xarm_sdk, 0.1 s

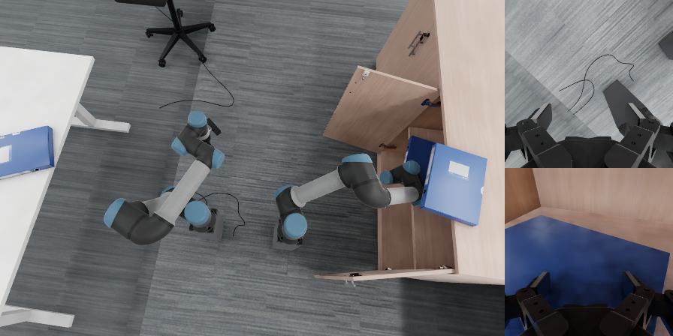R 411 -962 529, 32 -86 -39, -94 -35 0, 85. L 326 249 753, -4 0 -100, -67 -74 2, 85. Camera -249 -66 2183, 33 4 -94, 13 -99 0
right.set_servo_cartesian([411.5, -961.6, 528.8, 179.8, -66.9, -69.5])
right.set_gripper_position(850)
left.set_servo_cartesian([325.8, 249.3, 752.7, 178.7, 1.6, -42.5])
left.set_gripper_position(850)

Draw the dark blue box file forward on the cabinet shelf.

right.set_servo_cartesian([406.9, -941.0, 529.9, 179.8, -66.6, -69.6])
left.set_servo_cartesian([325.7, 249.4, 752.6, 178.7, 1.6, -42.5])
